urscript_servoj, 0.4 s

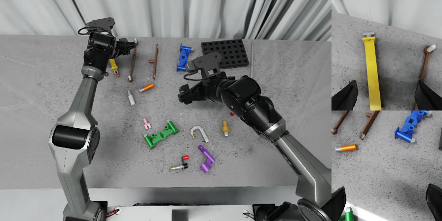R joints 33 96 -92 -2 54 11, 375 -38 159, 53 30 -79, 41 -91 -7, 89. L joints -10 123 -119 13 57 -30, 560 254 92, 62 14 -77, 25 -97 3, 66. Camera 61 52 740, 37 0 -93, 2 -100 0
servoj([0.5689, 1.6755, -1.6072, -0.0435, 0.9350, 0.1862]) # right
rq_move(27) # right
servoj([-0.1770, 2.1463, -2.0812, 0.2265, 1.0002, -0.5172]) # left
rq_move(86) # left

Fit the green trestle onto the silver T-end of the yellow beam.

servoj([0.7237, 1.7417, -1.6163, -0.0675, 1.0109, 0.2768]) # right
rq_move(46) # right
servoj([-0.1499, 2.2586, -2.1715, 0.2834, 1.0444, -0.6221]) # left
rq_move(96) # left
